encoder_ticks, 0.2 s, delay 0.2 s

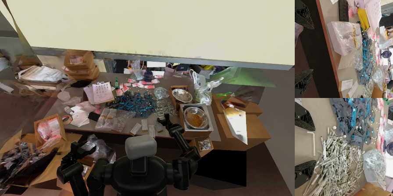R joints -28 -34 34 -83 -46 30 -8, 638 -219 5, 79 22 -57, 26 -96 0, 72. L joints 32 9 60 -141 2 46 -77, 275 438 164, 76 -32 -57, -40 -92 0, 92. Camera -102 -27 1261, 64 -2 -77, 0 -100 2
1729,1660,2436,1103,1527,2392,1958,72,2413,2147,2733,445,2067,2571,1175,92

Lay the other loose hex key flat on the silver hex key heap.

1730,1660,2436,1104,1528,2392,1959,69,2413,2147,2733,445,2067,2571,1175,92
